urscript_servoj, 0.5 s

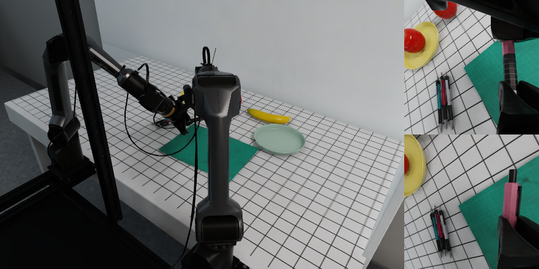R joints 42 114 -90 -5 41 75, 386 31 113, 43 27 -86, -41 -79 -45, 13. L joints -59 98 -54 65 47 -67, 319 67 111, 73 2 -68, -40 -79 -46, 13. Camera -351 -530 668, 64 51 -56, 63 -78 1
servoj([0.7326, 1.9904, -1.5710, -0.0940, 0.7229, 1.3156]) # right
rq_move(222) # right
servoj([-1.0281, 1.7081, -0.9377, 1.1258, 0.8121, -1.1721]) # left
rq_move(221) # left

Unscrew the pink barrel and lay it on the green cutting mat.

servoj([0.7115, 1.9706, -1.5071, -0.0191, 0.6239, 1.2309]) # right
rq_move(255) # right
servoj([-0.9230, 1.6400, -0.9221, 0.9557, 0.6328, -1.0585]) # left
rq_move(255) # left
